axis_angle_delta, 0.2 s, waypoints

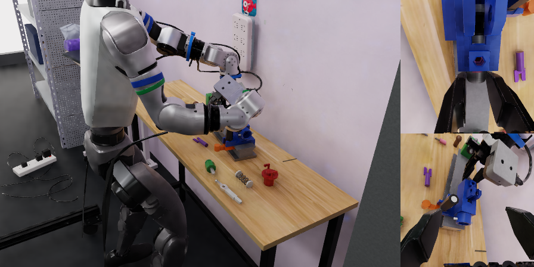R 294 -72 168, 22 84 -50, 82 12 56, 78. L 329 54 87, 2 -23 -97, -100 -1 -2, 22. Camera -87 -875 585, 28 83 -48, 95 -32 0

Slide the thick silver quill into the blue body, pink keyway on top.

right position: 0.1 -0.1 0.0; rotation: -0.25 0.35 -0.90 0.5; gripper: 7.9
left position: 0.0 0.0 0.0; rotation: 0.98 -0.10 0.16 0.2; gripper: 3.5
